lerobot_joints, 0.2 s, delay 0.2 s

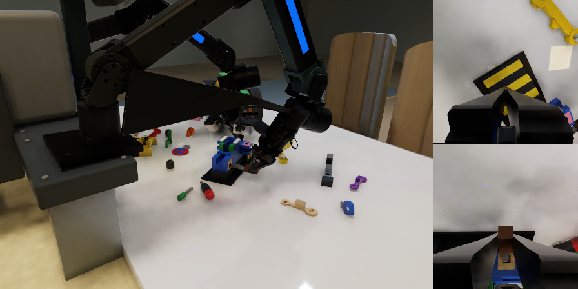R joints -9 147 90 -50 -23 -131, 351 -239 39, -24 45 -86, -89 -47 1, 15. L joints -33 161 128 -44 12 145, 439 -87 42, 3 -27 -96, -1 -96 27, 0. Camera -146 -737 383, 56 74 -37, 79 -61 0
{"right_j1.pos": -8.6, "right_j2.pos": 147.1, "right_j3.pos": 89.6, "right_j4.pos": -50.0, "right_j5.pos": -22.6, "right_j6.pos": -130.9, "right_grip.pos": 17, "left_j1.pos": -33.0, "left_j2.pos": 161.2, "left_j3.pos": 128.5, "left_j4.pos": -43.6, "left_j5.pos": 11.7, "left_j6.pos": 145.2, "left_grip.pos": 0}

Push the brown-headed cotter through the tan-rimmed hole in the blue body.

{"right_j1.pos": -8.7, "right_j2.pos": 147.1, "right_j3.pos": 89.8, "right_j4.pos": -50.0, "right_j5.pos": -21.8, "right_j6.pos": -130.3, "right_grip.pos": 0, "left_j1.pos": -33.0, "left_j2.pos": 164.8, "left_j3.pos": 129.5, "left_j4.pos": -43.9, "left_j5.pos": 12.3, "left_j6.pos": 145.0, "left_grip.pos": 0}
